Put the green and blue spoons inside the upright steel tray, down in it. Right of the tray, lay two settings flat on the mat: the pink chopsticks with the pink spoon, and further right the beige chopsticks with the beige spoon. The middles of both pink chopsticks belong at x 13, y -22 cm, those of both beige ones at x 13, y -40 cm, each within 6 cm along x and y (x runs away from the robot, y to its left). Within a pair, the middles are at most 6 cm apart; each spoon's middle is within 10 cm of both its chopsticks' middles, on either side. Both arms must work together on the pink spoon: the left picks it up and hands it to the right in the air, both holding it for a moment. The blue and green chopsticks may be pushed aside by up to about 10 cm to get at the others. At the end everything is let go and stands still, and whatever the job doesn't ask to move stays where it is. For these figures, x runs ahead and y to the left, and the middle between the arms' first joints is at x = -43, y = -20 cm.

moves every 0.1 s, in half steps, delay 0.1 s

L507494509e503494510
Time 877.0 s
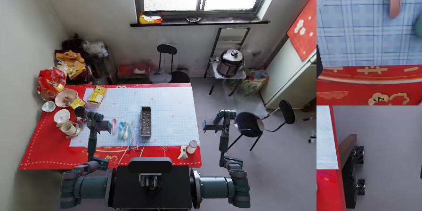C557 R593802381498600501600502499080e603786319 L387802382502600501600498498080e381786320

L520472536502498498500e512478537
L542444568504498496500e524456568
L563416589505500495500e535432593
L578388602506500497500e542408606
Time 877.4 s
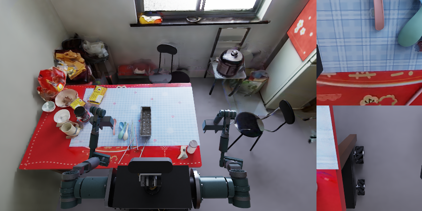C557 R593802381498600501600502499080e603786319 L394795391504600501600496499080e384779329

L586366603508500499500e549386609
L589348594508500501500e550370601
L586342579508500503500e551362589
L575346560509498505500e546364569
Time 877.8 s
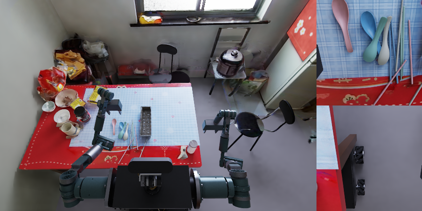C557 R593802381498600501600502499080e603786319 L413769411504600505600496499080e394757349

L563362539509498507500e540378550
L545390525509498507500e530404531
L526430513504498504500e518440516
L509468505e507474507
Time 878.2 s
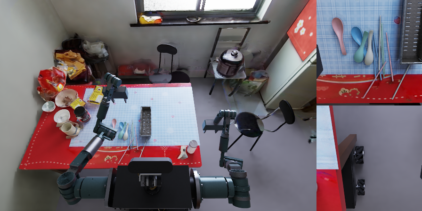C557 R593802381498600501600502499080e603786319 L425745418500600509600500500080e402736359

L498488502
L496494500
L496494500
L496494502
L496494502
L498496500
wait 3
L500502500500500500460
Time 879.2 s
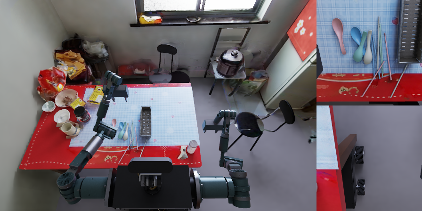C557 R593802381498600501600502499080e603786319 L426743419500600509600500500080e403733360

L500502500500500500460
L500502500500500500467
L500502500500500500482e488500501
L500500500502500500492e488500501
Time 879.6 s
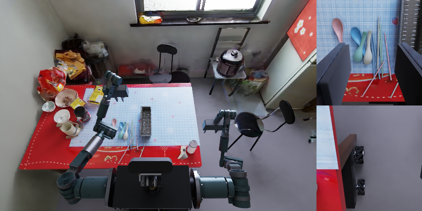C557 R593802381498600501600502499080e603786319 L426743419500600509600500500032e402733360

hold
hold
hold
hold
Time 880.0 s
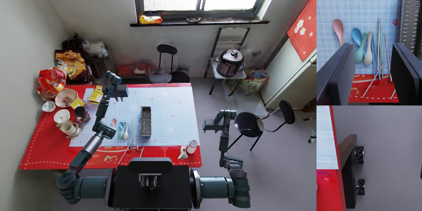C557 R593802381498600501600502499080e603786319 L426742419500599510600500500027e401734360

L496512500e494510499
L489546507502502500500e481536492
L477588511506506499500e463572480
L468628506508508499500e447602464
L465654492508510501500e437620447
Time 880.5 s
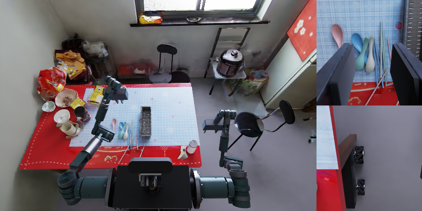C557 R593802381498600501600502499080e603786319 L423755421501599514600499497027e395744356

L465670474506514503500e431626427
L471670455506518501500e427622412
L479662438504520502500e428610402
L489644425502522502500e434592401
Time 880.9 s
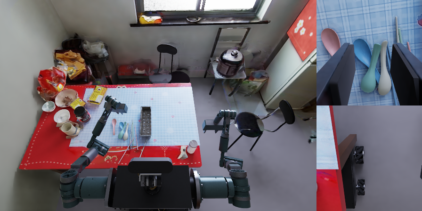C557 R593802381498600501600502499080e603786319 L417788415503598520599500486027e382768342

L497618422502522500500e443572408
L500586434502516498500e457550424
L501552456500510498500e474528453
L502520480e490510483
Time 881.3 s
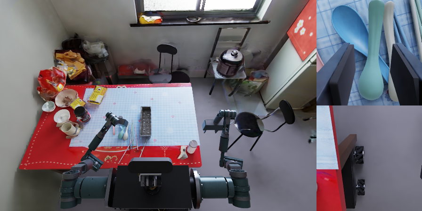C557 R593802381498600501600502499080e603786319 L416810401506598521596500473027e372781325

L500504496
hold
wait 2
L502510504
L505520511
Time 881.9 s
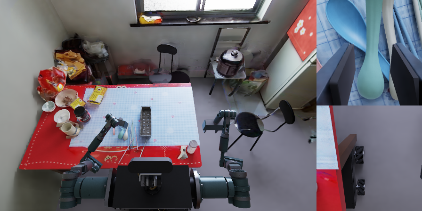C557 R593802381498600501600502499080e603786319 L416812400507597521596500472027e370782323

L506524513
L506524513
L503520510
L500522504
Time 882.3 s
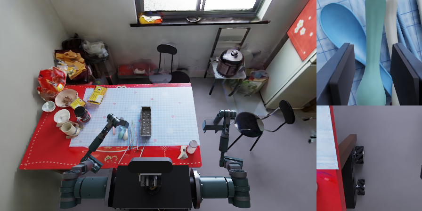C557 R593802381498600501600502499080e603786319 L417817403507597521596500472027e371783323

L500526500
L500528498
L500528498
L500518498
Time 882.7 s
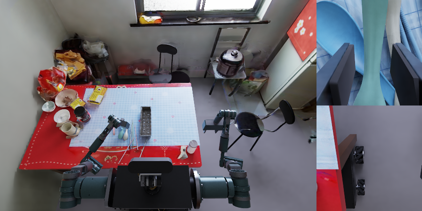C557 R593802381498600501600502499080e603786319 L418822403507597522596499472027e371784321

L500510500
L500508500
L500506500500500500495
L500502500500500500495
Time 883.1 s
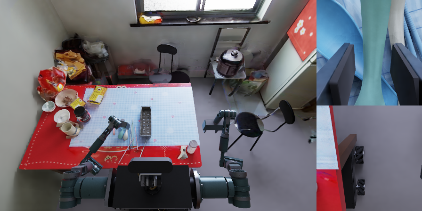C557 R593802381498600501600502499080e603786319 L418824403507597521596499472026e371784320

L502500500500500500492
L502500500500500500492
L500500500500500500492
L500500500498500500492
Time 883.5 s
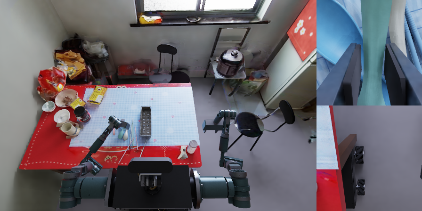C557 R593802381498600501600502499080e603786319 L418824403507597521596500472016e371784320

L500500500500500500494
L500500500500500500494
L500500498500500500495
L500498500500500500506
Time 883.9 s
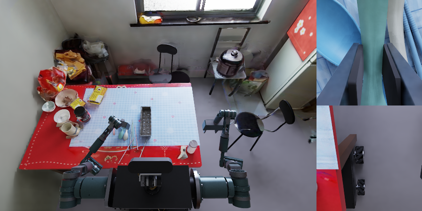C557 R593802381498600501600502499080e603786319 L417824403507597521596500472014e371784321

L500474500
L500450500
L517444506494486501500
L533450508486470502500
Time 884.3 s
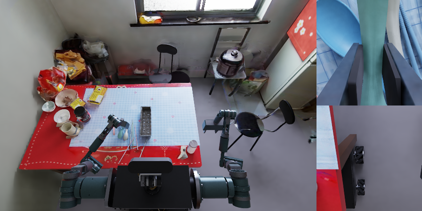C557 R593802381498600501600502499080e603786319 L417819403505598520597500474014e373782323

L550450510484468500500
L556450512484468500500
L535468508492482499500
L513488505
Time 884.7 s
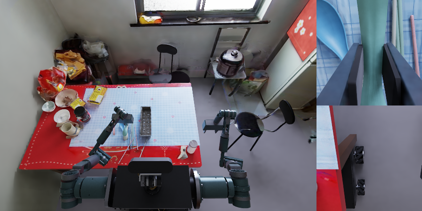C557 R593802381498600501600502499080e603786319 L427809404502600510600499496014e385777333

hold
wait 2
L512502503498498500500e507496505
L544510511496496498500e524484517
L581518521494492497500e544472531
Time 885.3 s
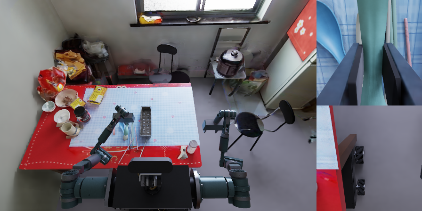C557 R593802381498600501600502499080e603786319 L429809405502600508600499498014e388775336

L605522524490488499500e559458541
L615520521490486501500e568446545
L613516517492486501500e569442540
L596512513494486503500e562444533
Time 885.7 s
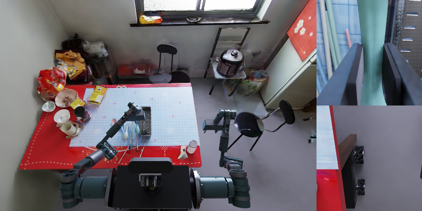C557 R593802381498600501600502499080e603786319 L451814410502600502600498508014e400767343

L570508510496486504500e551452526
L541502505498492504500e532468514
L516500502e513488507
hold
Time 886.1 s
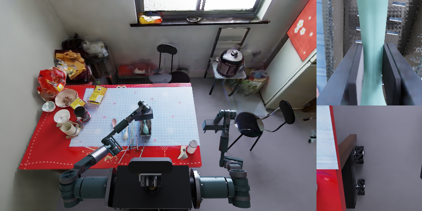C557 R593802381498600501600502499080e603786319 L464816411500600499599500515014e409759348

hold
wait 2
L500512500
L500524500
L498528500
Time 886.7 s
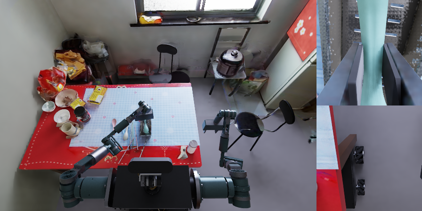C557 R593802381498600501600502499080e603786319 L464817412500600500599500515014e409758348

L500528498e481494508
L500518498e477488513
L492518503
L498524502
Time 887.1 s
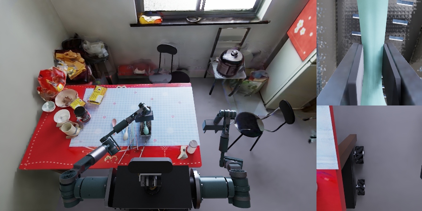C557 R593802381498600501600502499080e603786319 L464822411500600499599500515014e407758349

L500530500
L500530498
L500518498e491494505
L500510498e489492507
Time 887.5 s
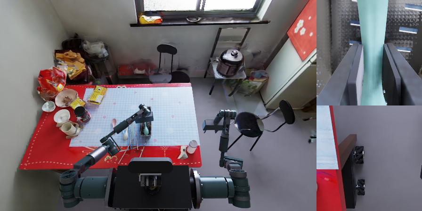C557 R593802381498600501600502499080e603786319 L464828411500600499599500516014e407759349

L496508502
L498506502500500500514
L498502500500500500508
hold
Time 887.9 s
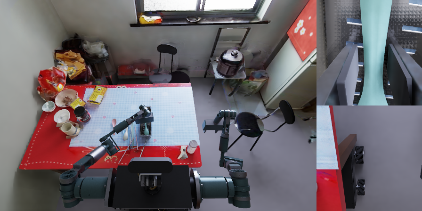C557 R593802381498600501600502499080e603786319 L464829411500600499599500516023e406758349

hold
hold
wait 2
L500452500
L500404500
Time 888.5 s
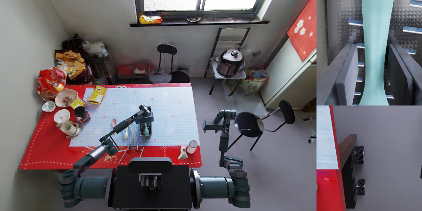C557 R593802381498600501600502499080e603786319 L464827411500600499599501515023e405758350

L490408483498516500495
L476432463496532500495
L481466476498520498500
L493492495
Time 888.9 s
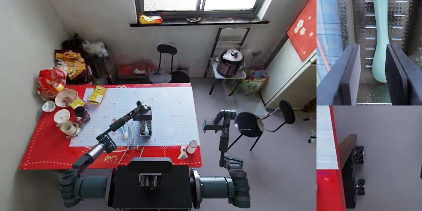C557 R593802381498600501600502499080e603786319 L461811407499600498600501503019e401755352

hold
hold
hold
L496502496500502500500e496504498
L486506482500506500500e483516492
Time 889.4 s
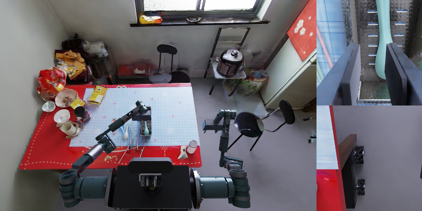C557 R593802381498600501600502499080e603786319 L460810406500600497600500501019e399756351

L472514463498512500500e466530484
L457520445496518502500e449542476
L445522426496522502500e436550465
L437522411496526500500e424554456
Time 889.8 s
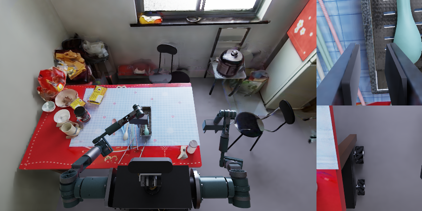C557 R593802381498600501600502499080e603786319 L454813397499600496600501491019e391762347

L432520397496530500500e422552449
L431516389494530501500e421548445
L433510389494528501500e427540444
L438504397494528503500e433530447
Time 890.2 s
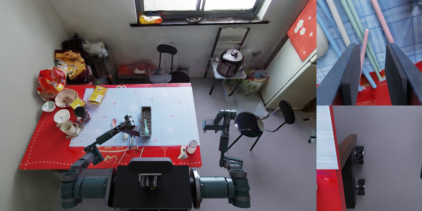C557 R593802381498600501600502499080e603786319 L440816375497600493595501470019e376772337

L447500409496524500500e444522454
L460498430496518500500e455516463
L475500457498510500500e475508477
L490500485e489504491
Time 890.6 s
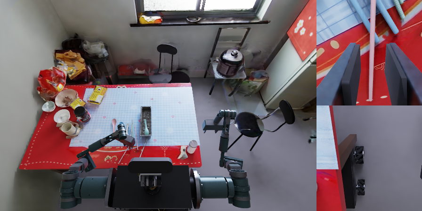C557 R593802381498600501600502499080e603786319 L430816359495599491590500456019e365777329

L498500496
hold
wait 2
L495526493e499516478
L485572476e498546434
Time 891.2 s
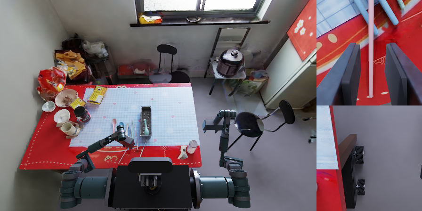C557 R593802381498600501600502499080e603786319 L429817357495599491589500455019e364778326

L482582464e497550422
L491544475e499526458
L497510492
hold
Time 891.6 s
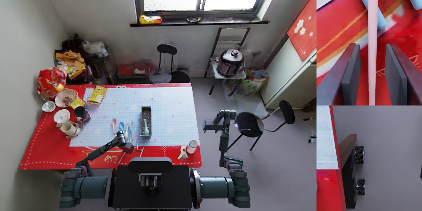C557 R593802381498600501600502499080e603786319 L426828352495599490589500455019e363785316

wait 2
L500502500
L500504500
L500504500
L500504500e515512488
L500506500e518514484
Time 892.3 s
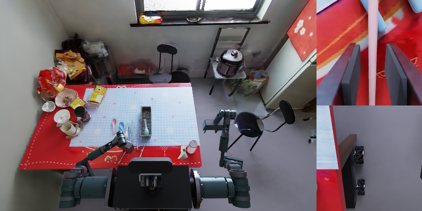C557 R593802381498600501600502499080e603786319 L426828353495599491589500454019e364785315

L504506498
L502506500
L500506500
L500504500
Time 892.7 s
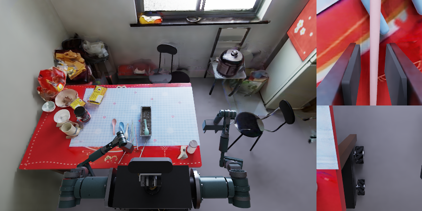C557 R593802381498600501600502499080e603786319 L426829353495599491589500455019e365787313

L500504500e513510488
L500500500
L500500500
hold
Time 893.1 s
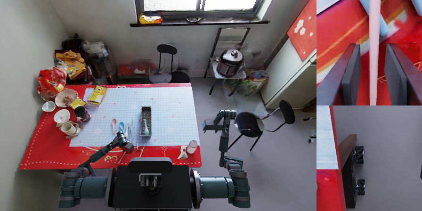C557 R593802381498600501600502499080e603786319 L427830353495599491589500454018e367788312

hold
L500500500500500500488
L500500500500500500488
hold
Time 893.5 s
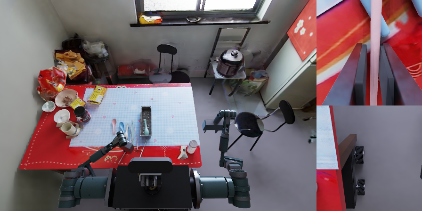C557 R593802381498600501600502499080e603786319 L426830353495599491589500455007e367788312

hold
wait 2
L503476508
L506450515
L525436523499488490500
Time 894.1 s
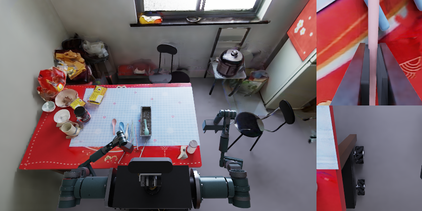C557 R593802381498600501600502499080e603786319 L426827353495599490589500454004e368788313

L539434528498474480500
L552432532495470476500
L561432537495470476500
L567432543495470478500
